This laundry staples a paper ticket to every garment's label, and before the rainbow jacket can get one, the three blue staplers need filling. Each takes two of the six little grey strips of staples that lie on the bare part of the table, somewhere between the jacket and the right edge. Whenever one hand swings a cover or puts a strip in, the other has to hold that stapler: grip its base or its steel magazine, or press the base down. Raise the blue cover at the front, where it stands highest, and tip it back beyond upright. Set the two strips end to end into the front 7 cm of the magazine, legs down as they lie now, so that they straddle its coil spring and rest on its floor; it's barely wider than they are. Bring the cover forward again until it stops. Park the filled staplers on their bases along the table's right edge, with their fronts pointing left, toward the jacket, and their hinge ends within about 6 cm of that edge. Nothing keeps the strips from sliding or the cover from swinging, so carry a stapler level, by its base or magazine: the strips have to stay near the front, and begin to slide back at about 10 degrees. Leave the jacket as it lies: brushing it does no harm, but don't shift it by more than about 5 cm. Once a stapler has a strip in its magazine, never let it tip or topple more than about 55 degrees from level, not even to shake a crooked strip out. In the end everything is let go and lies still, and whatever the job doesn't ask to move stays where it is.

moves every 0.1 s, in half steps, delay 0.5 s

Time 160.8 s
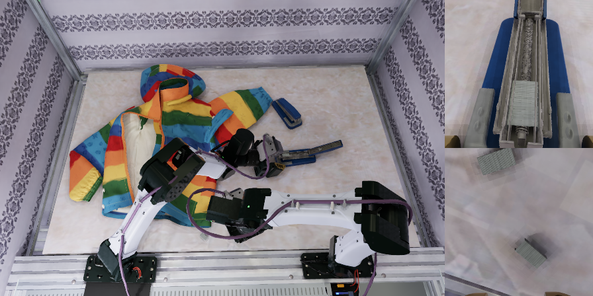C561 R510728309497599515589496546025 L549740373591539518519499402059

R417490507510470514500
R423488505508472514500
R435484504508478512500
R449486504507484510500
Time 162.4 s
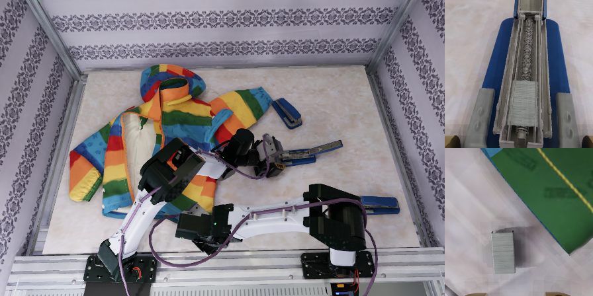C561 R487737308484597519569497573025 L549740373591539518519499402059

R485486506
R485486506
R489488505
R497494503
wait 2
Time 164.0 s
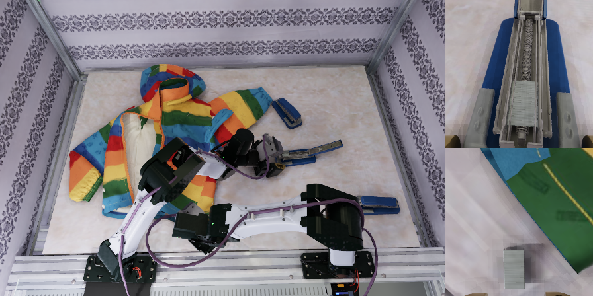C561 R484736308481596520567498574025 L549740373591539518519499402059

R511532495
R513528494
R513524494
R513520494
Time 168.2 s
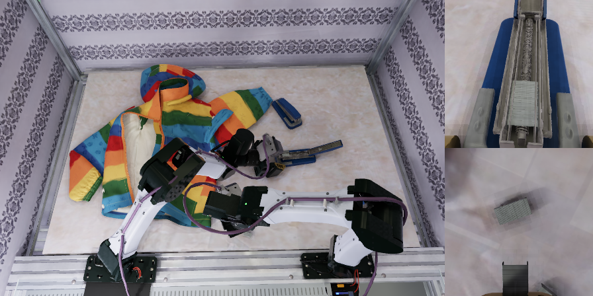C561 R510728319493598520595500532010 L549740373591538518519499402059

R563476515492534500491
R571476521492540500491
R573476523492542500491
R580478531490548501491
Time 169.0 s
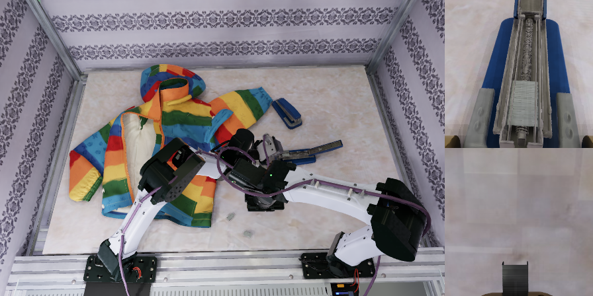C561 R527725331499599516600501496010 L549740373591538518519499402059

R560476535491552505491
R551476540491554505491
R546478543491554505491
R541482542491554505491
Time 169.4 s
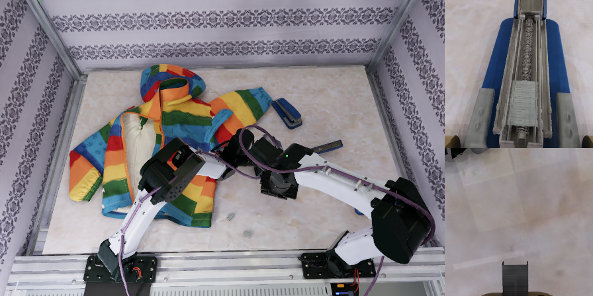C561 R540725340503599512595501468010 L549740373591538518519499402059

R539482543491554505491
R533482545491556505491
R530484546491556505491
R523484545491558507491
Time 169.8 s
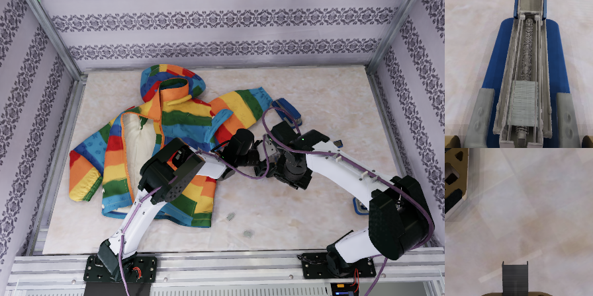C561 R549724348504600509582501443010 L549740373591538518519499402059

R518484543491558507491
R511484545491558507491
R505486546490558507491
R498488544490556507491
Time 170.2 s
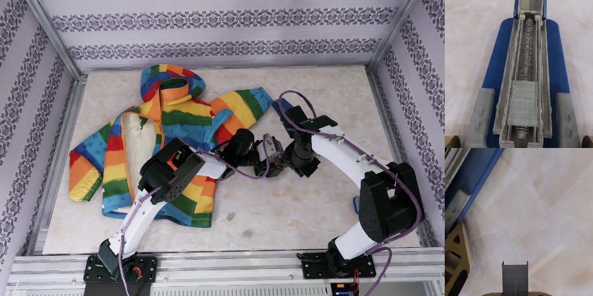C561 R555725358504600505565501424010 L549740373591538518519499402059

R495488535489550505491
R494486523489544505491
R495484512490534503491
R498490499490526503491
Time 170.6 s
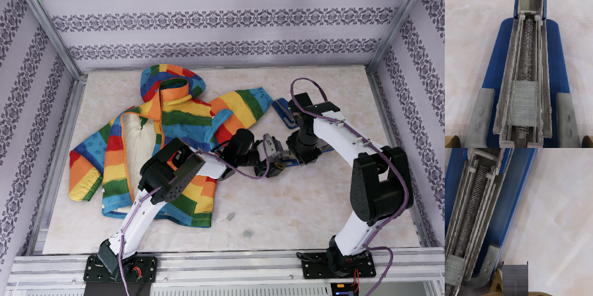C561 R558725368502600503543502410010 L549740373591538518519499402059

R497496490490518501491
R498500486492514500491
R497504488492510500491
R495506489494508502491
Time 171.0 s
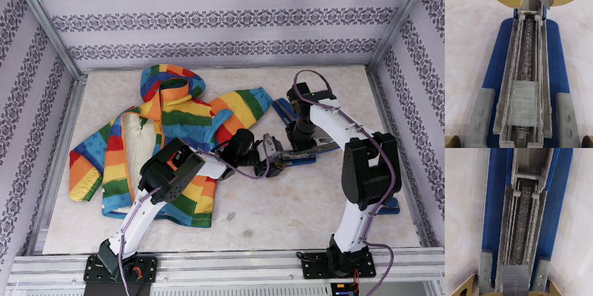C561 R556726376499600502524502403010 L549740373591538518519499402059

R495510489494508502491
R495508489494508502491
R497506488494506500491
R499502488494506500491
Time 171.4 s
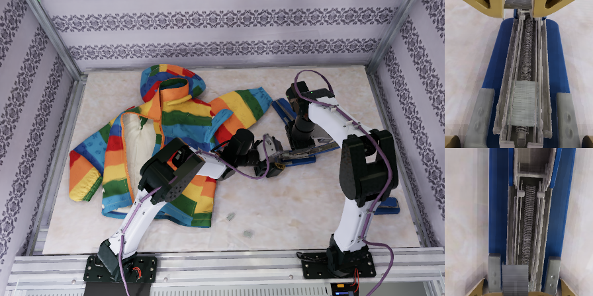C561 R556727376499600500519501402010 L549740373591538518519499402059

R499500488494506500491
R499500488494506500491
R499500488494506500491
R499500488494504500491
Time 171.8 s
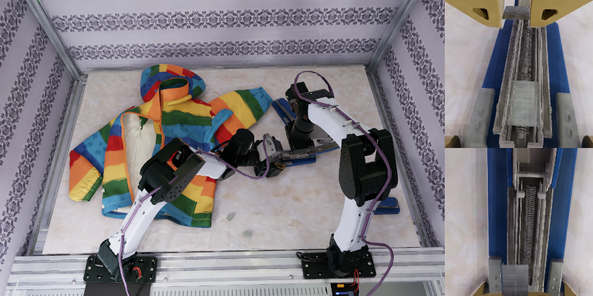C561 R556729376499600500518501402010 L549740373591538518519499402059

R499498490
R501498489
R501498489
R500496494
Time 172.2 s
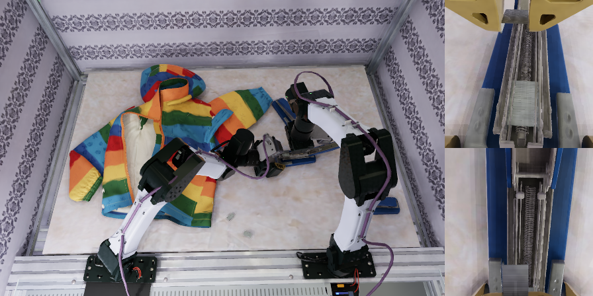C561 R556729376499600500516500401010 L549740373591538518519499402059

R499496496
hold
R499496502
R499496504
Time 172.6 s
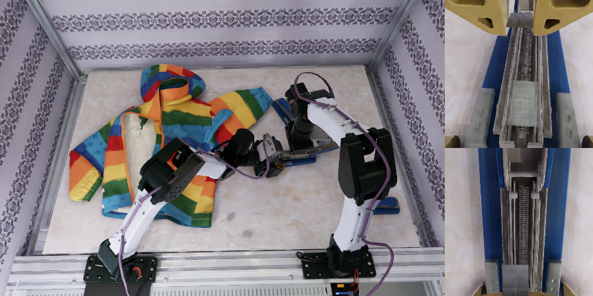C561 R556729375499600498515499401010 L549740373591538518519499402059

R497496505
R497496505
R497496505
R499498504
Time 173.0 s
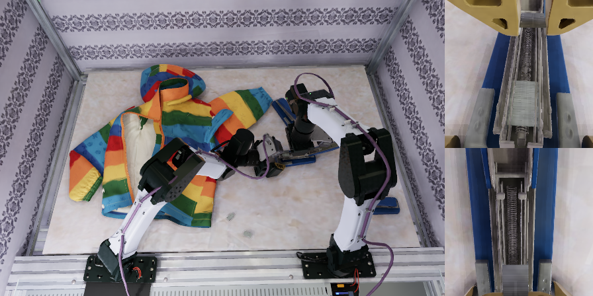C561 R556729374499600497515497401010 L549740373591538518519499402059

hold
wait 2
R496502501
R496504501
R494508502502502499491
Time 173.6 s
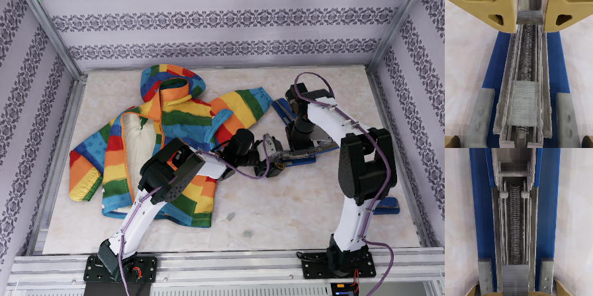C561 R556729375499600497515497401010 L549740373591538518519499402059

R493510504
R495512504
R497514505
R500516506
R502516506
R500518506
R501520504
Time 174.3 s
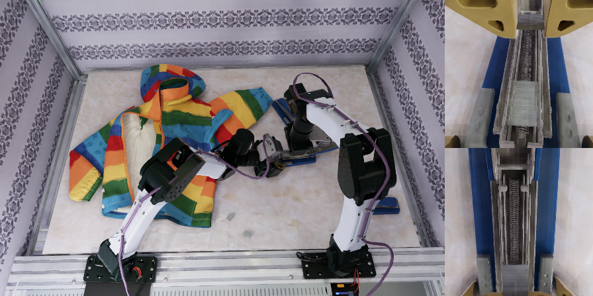C561 R555729374499600497515497401010 L549740373591538518519499402059

R501522504
R502524501
R504522499
R503522497
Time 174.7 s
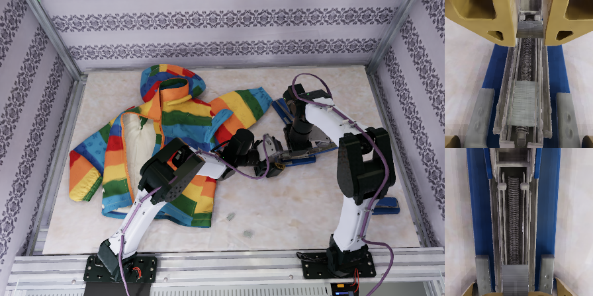C561 R555730375499600497515497401010 L549740373591538518519499402059

R503518497
R503518497
R503518497
R504514499
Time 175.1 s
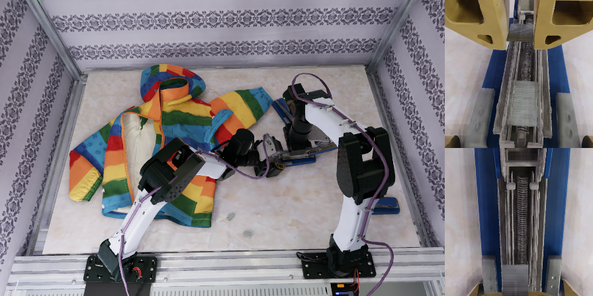C561 R555730375499600498515498401010 L549740373591538518519499402059

R502508501
R501504502
hold
hold
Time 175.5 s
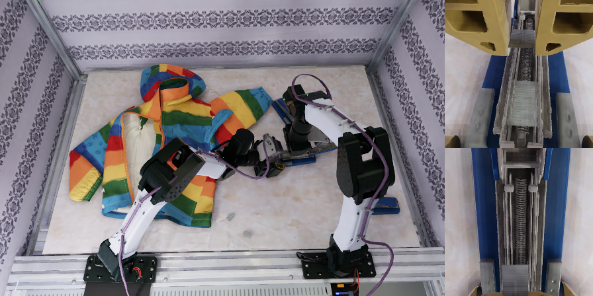C561 R555732375499600497515498401010 L549740373591538518519499402059

hold
R502502501
R501504502
R501504502
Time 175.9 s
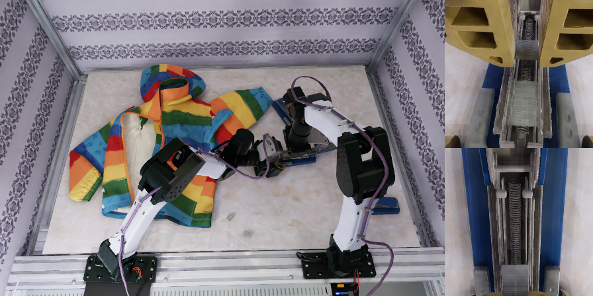C561 R555733375499600498514498401010 L549740373591538518519499402059

hold
hold
hold
hold
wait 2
